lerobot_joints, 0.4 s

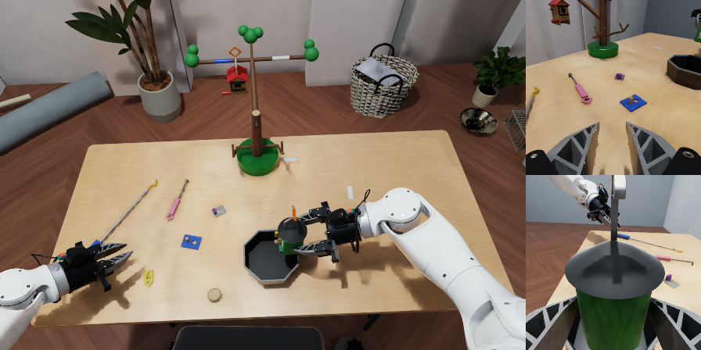R joints -49 -44 32 -73 41 -10 69, 408 -76 137, -8 94 -34, 100 8 0, 56. L joints 105 -17 -72 -81 -59 -18 -43, 396 329 83, 60 -69 -39, -74 -67 5, 22. Camera 5 -15 974, 57 1 -82, 1 -100 -1
{"right_j1.pos": -49.0, "right_j2.pos": -44.1, "right_j3.pos": 32.2, "right_j4.pos": -72.8, "right_j5.pos": 41.1, "right_j6.pos": -10.1, "right_j7.pos": 69.4, "right_grip.pos": 69, "left_j1.pos": 105.2, "left_j2.pos": -17.1, "left_j3.pos": -71.5, "left_j4.pos": -80.8, "left_j5.pos": -58.6, "left_j6.pos": -18.4, "left_j7.pos": -43.0, "left_grip.pos": 27}

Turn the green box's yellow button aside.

{"right_j1.pos": -49.0, "right_j2.pos": -44.2, "right_j3.pos": 32.0, "right_j4.pos": -72.5, "right_j5.pos": 41.0, "right_j6.pos": -10.2, "right_j7.pos": 69.6, "right_grip.pos": 19, "left_j1.pos": 99.7, "left_j2.pos": -20.1, "left_j3.pos": -69.6, "left_j4.pos": -84.9, "left_j5.pos": -54.3, "left_j6.pos": -15.0, "left_j7.pos": -44.6, "left_grip.pos": 17}
